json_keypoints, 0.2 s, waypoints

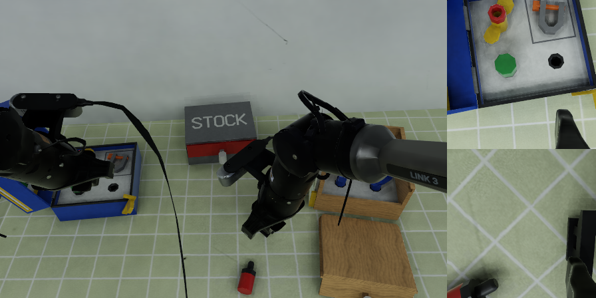R 351 -19 42, 13 12 -98, 69 -72 0, 20. L 368 264 151, 47 -4 -88, -9 -100 0, 32. Camera 24 42 581, 67 2 -74, -1 -100 -4
{"right": {"points": [335.5, -33.6, 159.7, 337.3, -4.8, 41.5, 364.9, -33.6, 41.7]}, "left": {"points": [311.2, 268.9, 256.5, 365.2, 238.1, 150.6, 369.9, 289.7, 150.7]}}

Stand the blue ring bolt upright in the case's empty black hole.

{"right": {"points": [317.1, -75.3, 208.1, 328.9, -43.4, 91.4, 352.5, -74.8, 91.8]}, "left": {"points": [310.6, 269.1, 256.3, 364.0, 237.8, 150.3, 369.2, 288.8, 150.3]}}
